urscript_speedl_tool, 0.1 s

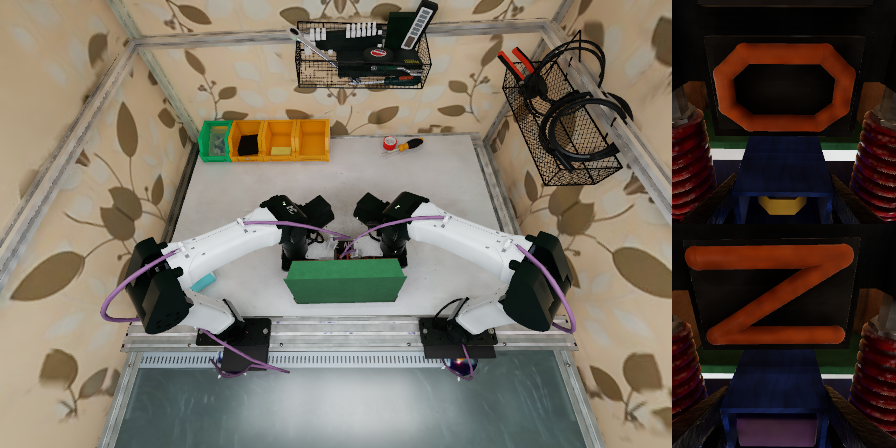R 114 712 280, 1 100 -1, -2 1 100, 44. L -122 708 275, -4 100 -1, 1 0 -100, 44. Camera 840, -3 87 49, 100 4 0

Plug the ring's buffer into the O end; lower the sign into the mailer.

speedl(in_tool([0.000, 0.000, 0.000, 0.00, 0.00, 0.00]), a=5) # right
rq_move(255) # right
speedl(in_tool([0.000, 0.000, 0.000, 0.00, 0.00, 0.00]), a=5) # left
rq_move(255) # left
